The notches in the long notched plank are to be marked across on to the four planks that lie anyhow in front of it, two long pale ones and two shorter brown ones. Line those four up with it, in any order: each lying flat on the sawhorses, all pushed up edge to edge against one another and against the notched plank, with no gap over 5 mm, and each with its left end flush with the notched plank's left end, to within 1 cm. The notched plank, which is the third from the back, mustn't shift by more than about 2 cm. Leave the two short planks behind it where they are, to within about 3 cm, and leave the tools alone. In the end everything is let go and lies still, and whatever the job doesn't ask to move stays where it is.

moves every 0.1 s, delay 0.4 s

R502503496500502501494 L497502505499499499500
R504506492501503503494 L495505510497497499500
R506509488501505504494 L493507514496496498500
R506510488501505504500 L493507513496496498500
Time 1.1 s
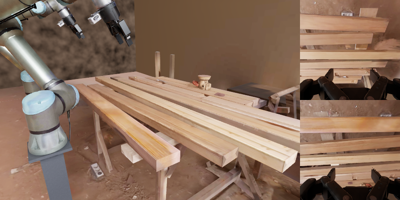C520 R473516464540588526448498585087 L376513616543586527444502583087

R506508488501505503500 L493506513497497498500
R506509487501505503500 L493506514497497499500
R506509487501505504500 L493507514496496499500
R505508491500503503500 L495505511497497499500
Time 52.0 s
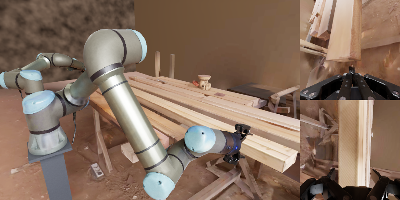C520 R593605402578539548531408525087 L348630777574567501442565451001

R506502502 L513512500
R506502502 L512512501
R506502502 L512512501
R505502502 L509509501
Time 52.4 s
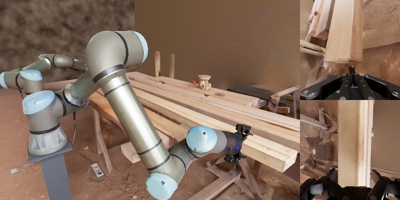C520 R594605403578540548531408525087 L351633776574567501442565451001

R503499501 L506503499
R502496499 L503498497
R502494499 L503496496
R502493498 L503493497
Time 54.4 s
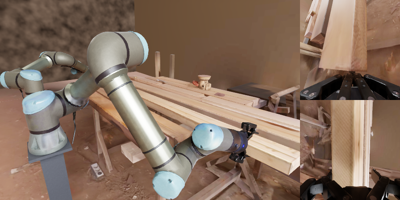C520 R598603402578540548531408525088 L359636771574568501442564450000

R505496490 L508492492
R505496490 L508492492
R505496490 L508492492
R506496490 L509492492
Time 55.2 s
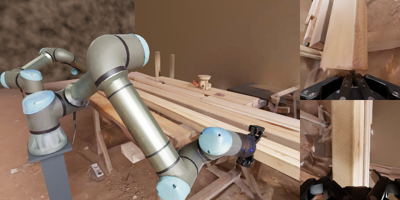C520 R602603395578540548532408525088 L363635765574568501442564450000

R505496490 L508493492
R505496490 L509493492
R505496490 L509493492
R506495490 L509492492
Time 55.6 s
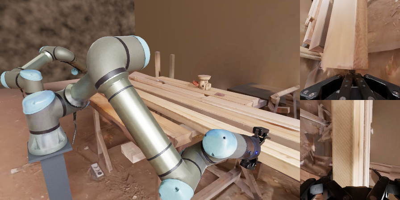C520 R603602391578540548532408525088 L365635762574568501442564450000

R506495490 L508493492
R506495490 L508493492
R505496490 L508493492
R505496490 L509493492
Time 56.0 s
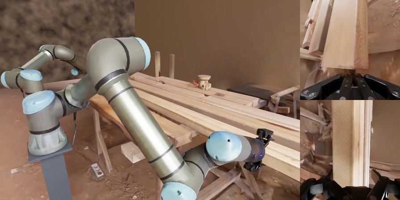C520 R605602388578540548532408525088 L366634759574568501442564450000

R505495490 L508493492
R505495491 L508493492
R506495490 L508493492
R506496490 L509493492
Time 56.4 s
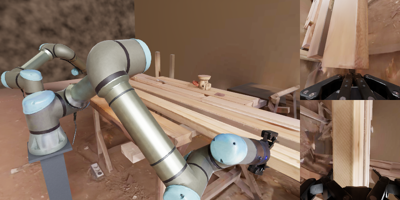C520 R606602385578540548532408525088 L368634756574568501442564450000

R506496490 L509493492
R505495490 L508493492
R505496490 L508493492
R505496490 L508493492
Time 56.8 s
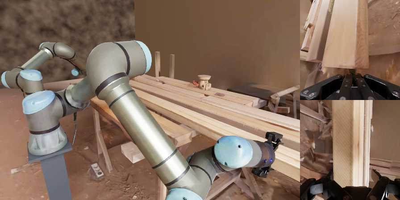C520 R608602382578540548532408525088 L370634753574568501442564450000

R505496490 L509493492
R505496490 L509493492
R505496489 L509493492
R505496490 L508493492
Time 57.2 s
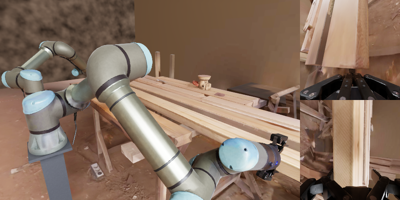C520 R610602378578540548531408525088 L372633749574568501442564450000

R505496490 L508493492
R505496490 L508493491
R506496489 L509493491
R506496489 L509493491
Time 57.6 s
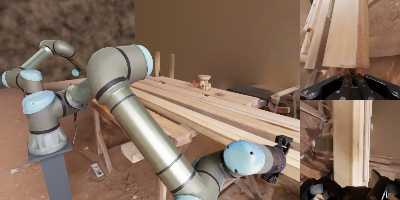C520 R611601375578540548531408525088 L374633747574568501442564450000

R505497490 L509493492
R505497490 L508493492
R505497490 L508494492
R505497489 L509493491
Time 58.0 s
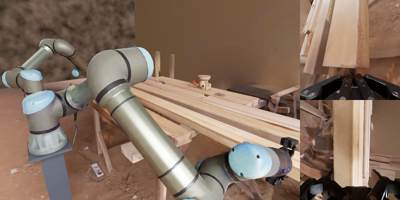C520 R613601372578540548531408525088 L376633744574568501442564450000

R505497489 L509494491
R505497489 L509494491
R503497493 L507494495
R503497493 L507494495
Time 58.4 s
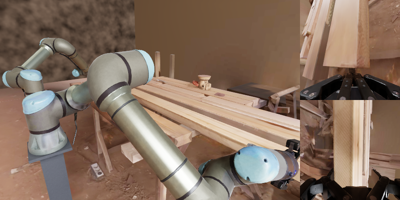C520 R614601369578540548531408525088 L377632741574568501442564450000

R503498493 L507494494
R504498493 L507494494
R503498494 L506494495
R503498494 L506494495
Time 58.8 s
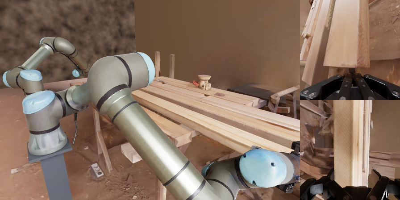C520 R616600366578540548531408525088 L379632738574568501442564450000

R503498493 L507494494
R502498494 L506494496
R502498495 L506494496
R502498495 L505494496
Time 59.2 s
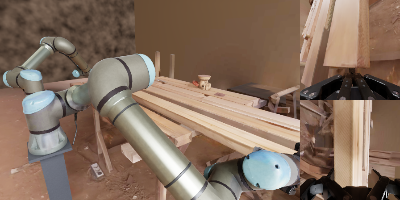C520 R617600364578540548531408525088 L380632737574568502442564450000

R502498495 L506494496
R502498495 L506494497
R502498495 L506494497
R501498496 L505494497
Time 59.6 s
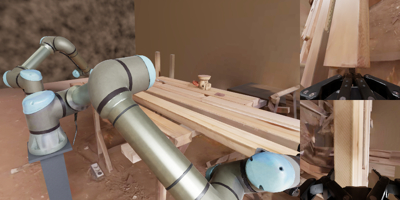C520 R618600362578540548531408525088 L381632735574568502442564450000

R501499497 L504494497
R501499497 L504494497
R501499496 L505494497
R501499496 L506495497
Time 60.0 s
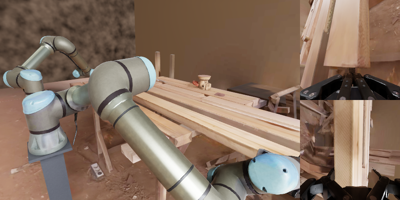C520 R618600361578540548531408525088 L382632734574568501442564450000

R501499496 L506495497
R501500498 L504496498
R500501498 L503496499
R500502499 L503497500
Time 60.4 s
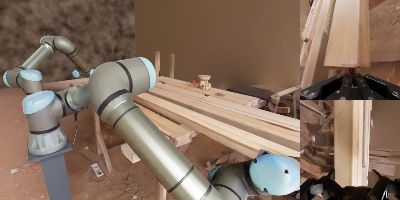C520 R618600360578539548531408525088 L382631733574568502442564450000

R500502499 L502497501
R500502499 L502498501
R500502498
R500501498
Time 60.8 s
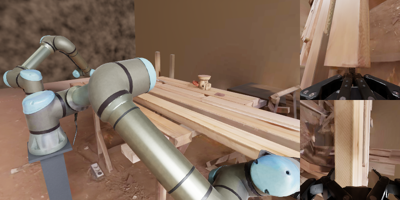C520 R619600360578540548531408525088 L382631733574568502442565450000

R501500498
hold
hold
hold
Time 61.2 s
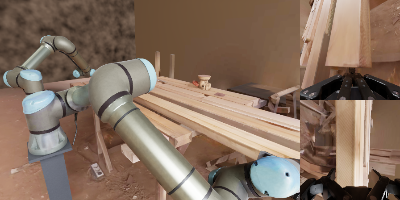C520 R619601360578540548531408525088 L383631733574567502442565451000

R500501499 L500501501
R500502499
R500503499 L499502501
R500503499 L498502501
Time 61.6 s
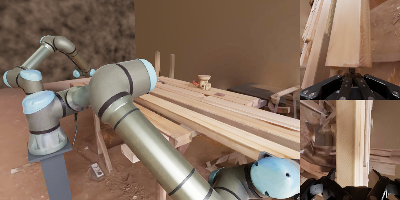C520 R619601360578539548531408525088 L383631733574567502442565451000

R500502499 L498502502
R500502499 L498502502
R500502499 L498502501
R500502499 L498502501
R500502499 L498501502
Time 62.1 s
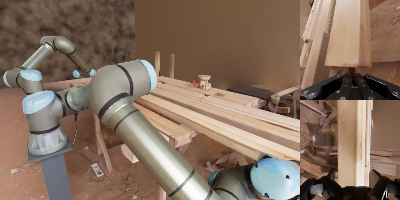C520 R619602360578540548531408525088 L383631734574567501442565451000

R500502499 L498502502
R500502499 L498502502
R500502499 L498502501
hold
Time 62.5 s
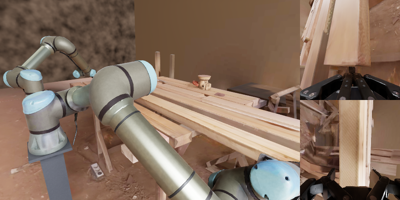C520 R619603360578540548531408525088 L382632734574567501442565451001

hold
hold
hold
R495497497 L498499500
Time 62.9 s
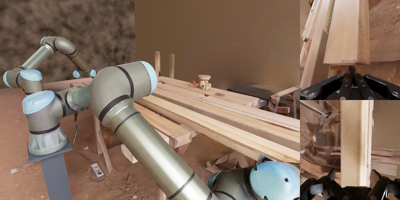C520 R619604360578540548531408525088 L382633734574567501442565451001

R491495494 L496497500
R487492492 L495496500
R487488491 L495494501
R489490493 L497494501
R489490493 L496494500
R489490493 L496493500
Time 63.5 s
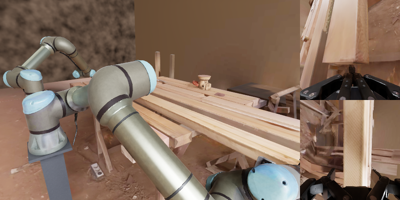C520 R616603358578540548531408525088 L381633734574567501442565451001

R487489492 L495493500
R487489492 L496493501
R489490493 L496494500
R492489495 L497492506
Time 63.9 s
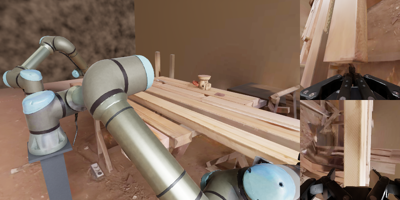C520 R612601355578540548531408525088 L379631734574567501442565451001

R495489497 L497490511
R496487498 L498488516
R496488498 L497491515
R496488499 L497492515
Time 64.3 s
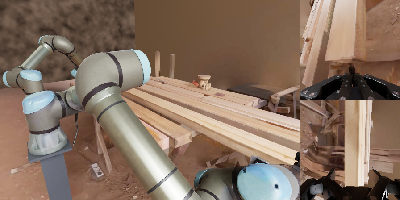C520 R608599353578540548531408525088 L378630734574567501442565451001

R496488499 L497492515
R497488499 L498493512
R497488498 L498493512
R496489498 L497493513
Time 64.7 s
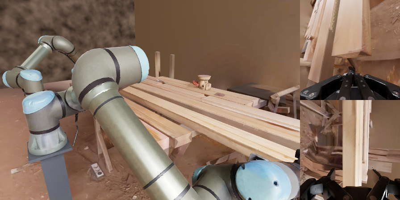C520 R607596352578540548531408525088 L377627739574567501442565451001

R496488498 L497492515
R496488498 L497492515
R496487498 L497492514
R496488498 L497492515
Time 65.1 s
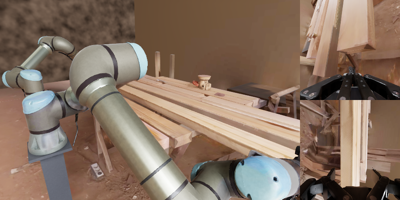C520 R606594352578540548531408525088 L376624744574567501442565451001

R496489499 L498493512
R497489499 L498493513
R496489499 L497493513
R496488498 L497492515
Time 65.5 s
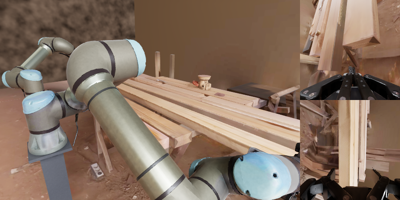C520 R604591351578540548531408525088 L375621749574567501442565451001

R496488498 L497492515
R496488498 L498493514
R496488499 L497493513
R496489499 L498494512
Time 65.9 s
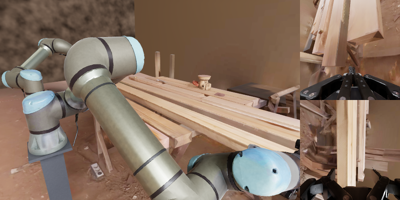C520 R603588350578540548531408525088 L374618755574567501442565451001

R498491499 L498495508
R498492499 L499496508
R498492499 L498496507
R497491499 L498495509
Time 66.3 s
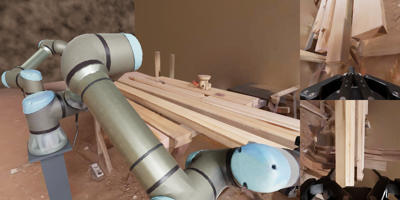C520 R602585349578540548531408525088 L374616759574567501442565451001

R497492500 L498496507
R498492500 L499496507
R498492500 L499496507
R498493499 L499496506
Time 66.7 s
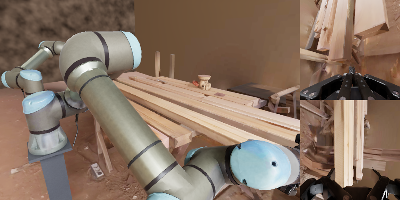C520 R601584349578540548531408525088 L373615762574567501442565451001

R498493499 L499497505
R499494500 L499498505
R499494500 L499498505
R499494500 L499498504
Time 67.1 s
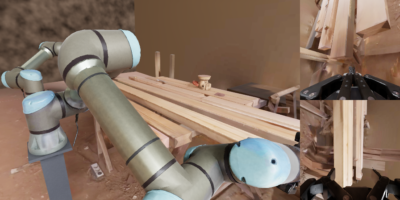C520 R600582349578540548531408525088 L373613764574567501442565451001

R498494500 L499498503
R498494500 L499498503
R499494500 L499498503
R499495500 L500498503
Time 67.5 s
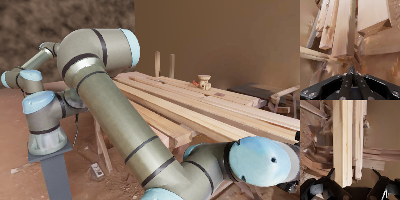C520 R600582348578540548531408525088 L373612766574567501442565451001

R499495500 L500498503
R499494500 L500498503
R499494500 L499499502
R499494500 L499499502
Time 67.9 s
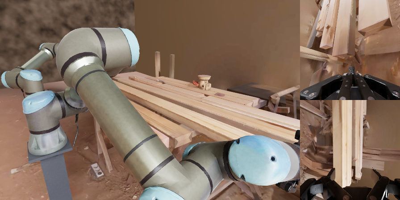C520 R600581348578540548531408525088 L372612767574567501442565451001

R499495500 L499499503
R499495500 L499498503
R499495500 L499498503
R499494500 L499498502
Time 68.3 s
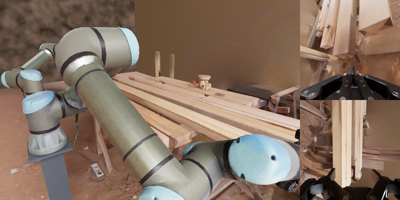C520 R599580348578540548531408525088 L372611768574567501442565451001

R499495501 L500499502
R499496501
R499496501
R500496500
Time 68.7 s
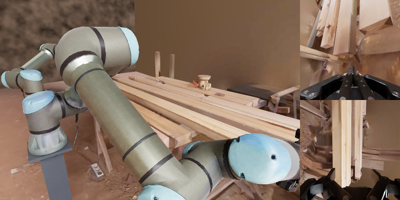C520 R599580348578540548531408525088 L372611769574567501442565451001

R500496500
R500496500
R499496500
R499496500
R500497501
R500498501
R500498501
R500498501
